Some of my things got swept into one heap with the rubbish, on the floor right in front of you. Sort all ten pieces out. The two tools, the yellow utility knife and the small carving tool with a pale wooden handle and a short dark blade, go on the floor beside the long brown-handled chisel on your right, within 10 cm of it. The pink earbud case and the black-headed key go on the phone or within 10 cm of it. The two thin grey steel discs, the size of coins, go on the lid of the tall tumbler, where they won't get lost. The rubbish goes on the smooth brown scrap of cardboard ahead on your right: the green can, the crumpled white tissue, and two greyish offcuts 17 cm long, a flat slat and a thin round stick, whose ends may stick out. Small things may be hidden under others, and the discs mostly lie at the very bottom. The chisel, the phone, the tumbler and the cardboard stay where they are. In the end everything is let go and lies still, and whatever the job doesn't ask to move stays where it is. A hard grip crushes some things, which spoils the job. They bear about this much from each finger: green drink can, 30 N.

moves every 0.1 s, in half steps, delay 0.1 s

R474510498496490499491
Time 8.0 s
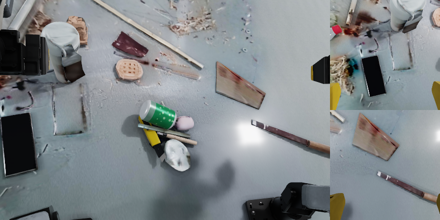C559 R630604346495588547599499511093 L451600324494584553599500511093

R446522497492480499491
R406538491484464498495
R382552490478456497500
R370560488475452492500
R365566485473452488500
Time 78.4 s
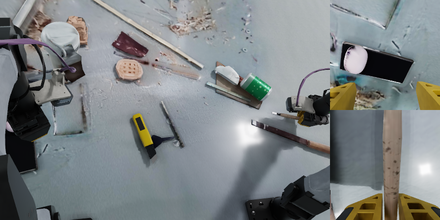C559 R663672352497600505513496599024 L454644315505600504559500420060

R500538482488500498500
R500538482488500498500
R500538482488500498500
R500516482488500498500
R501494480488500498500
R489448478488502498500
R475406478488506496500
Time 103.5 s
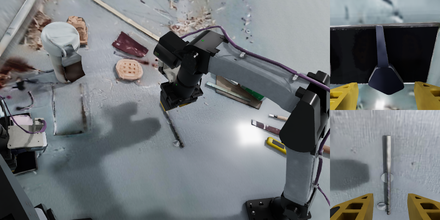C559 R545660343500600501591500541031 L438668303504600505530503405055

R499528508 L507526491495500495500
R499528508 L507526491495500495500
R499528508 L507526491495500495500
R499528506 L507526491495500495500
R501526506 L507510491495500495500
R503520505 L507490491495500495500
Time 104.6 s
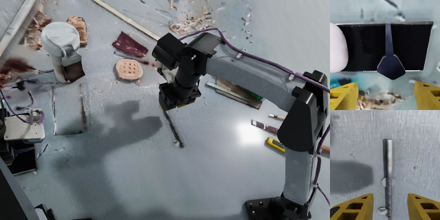C559 R544662343499600501591500541031 L441656308504600506532504405055

R504512503 L582420536493442493500
R504510503 L566444521491442493500
R504510503 L551460513489448494500
R504510503 L530480502489460494500
R504510503 L517488496490472497500
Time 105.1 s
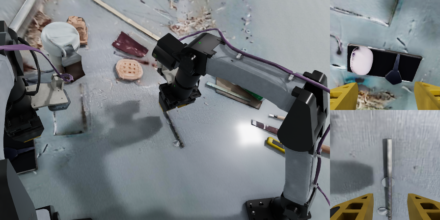C559 R544662343499600501591500541031 L453645316504600506553503415055

R504510503 L507492493494482497500
R504510503 L505492495496488497500
R504508503 L504492499498492500500
R502506502 L504492499498494500500
L504492501498494500500
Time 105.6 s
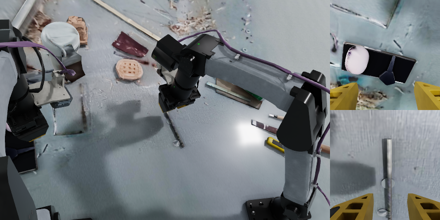C559 R544664343500600500591500540031 L453645315504600505557501418055

L504492499498494500500
L504492501
L502492500
L502492498
L504492501
L504492501
L504492499
L502492498
L502492498
L504492499
L504492499
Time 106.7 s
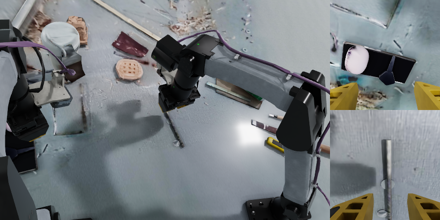C559 R544664343500600501592499540031 L453645315504600505558501418055

L502492500
L502492498
L504492499
L504492501
L504492501
L502492498
L502492498
R500516502 L504492501
R497532506 L504492499
R497548506 L502492498
R495558507 L502492500
R495552507 L504492501
R493542509 L504492501
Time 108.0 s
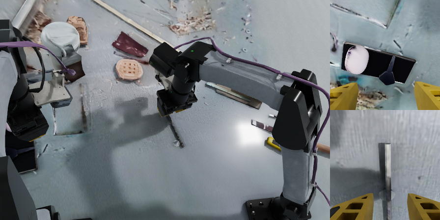C559 R545673343502600499591498540031 L453645315504600505558501418055

R493532509 L502492498
R493526507 L502492500
R495526507 L502492498
R495528505 L502492498
R497528504 L502492500
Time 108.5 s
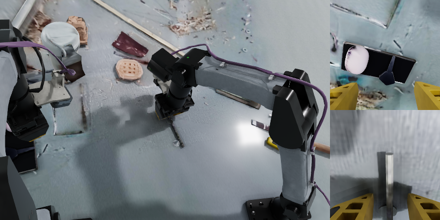C559 R544676343502600500592499540031 L453645315504600505558501418055

R497528504 L502492498
R499528504502500502469 L502492498
R499528504502500502469 L502492500
R504526503500500500489 L504492499
R506526501 L504492501
R506526499 L502492500
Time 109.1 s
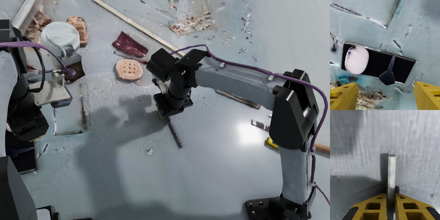C559 R543676344499600501591500541005 L453645315504600505558501418055

R506526499 L502492498
R506504501 L502492498
R506484501 L504492501
R506446501 L504492501
R504410503 L502492498
R504394503 L502492498
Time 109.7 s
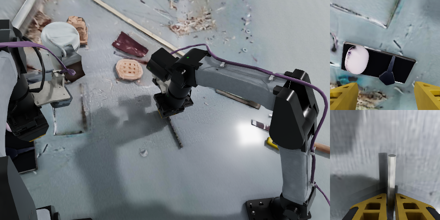C559 R542673344500600501591500541005 L453645315504600505558501418055

R508396499 L502492500
R517426492 L502492500
R517444490 L502492500
R515456492 L504492501
R510458497 L502492498
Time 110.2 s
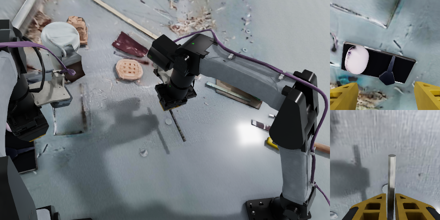C559 R543665344501600499591499541005 L453645315504600505558501419055

R506458501 L502494500
R504458503 L502494500
R504458503 L502494500
R504458503 L502494500
R504458503503500505496 L502494500
R504458503503500505496 L502494500
R504458503503500505496 L502496502
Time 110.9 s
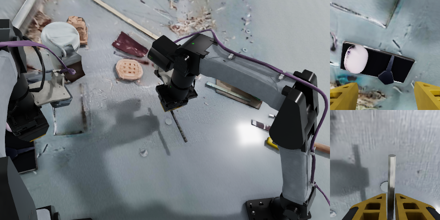C559 R543665343502600499591499541005 L453644314504600504559501419055

R503458505503500505496
R504458503505500505496
R501462504505500505496
R504464503
R502464502
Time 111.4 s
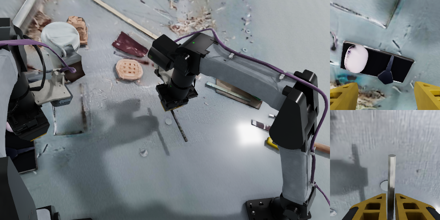C559 R543664344502600499591498541005 L454644315504600504560501420055

R502464502
R502464502
R502464502
R502464502
R502464502
R502464502
R502466502
R500472502
R499484504
